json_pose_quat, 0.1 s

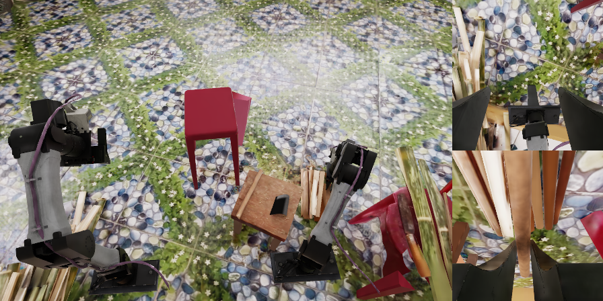R 346 -533 129, -3 2 -100, -30 -95 -1, 17. L 279 354 570, 48 -2 -88, 1 -100 2, 87. Camera -153 -43 1234, 56 -2 -83, -5 -100 -2
{"right": {"position": [0.346, -0.533, 0.129], "rotation": [0.009, -0.988, 0.152, 0.015], "gripper": 0.017}, "left": {"position": [0.279, 0.354, 0.570], "rotation": [0.010, 0.968, 0.007, 0.249], "gripper": 0.087}}

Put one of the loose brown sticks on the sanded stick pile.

{"right": {"position": [0.355, -0.557, 0.083], "rotation": [0.001, -0.991, 0.135, 0.005], "gripper": 0.000}}
